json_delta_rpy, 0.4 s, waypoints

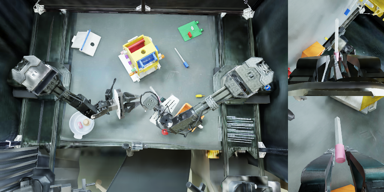R -99 -86 114, 62 21 -76, 68 -62 39, 14. L -103 10 110, 35 -90 -26, 66 4 75, 24. Camera -267 -11 1064, 19 0 -98, 2 -100 1

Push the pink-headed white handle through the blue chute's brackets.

{"right": {"position": {"x": 2.1, "y": 68.2, "z": 138.2}, "rotation": {"roll": 22.2, "pitch": 11.2, "yaw": 6.1}, "grip": 0.00}, "left": {"position": {"x": 0.3, "y": 0.3, "z": 0.8}, "rotation": {"roll": 0.0, "pitch": 0.1, "yaw": 0.1}}}
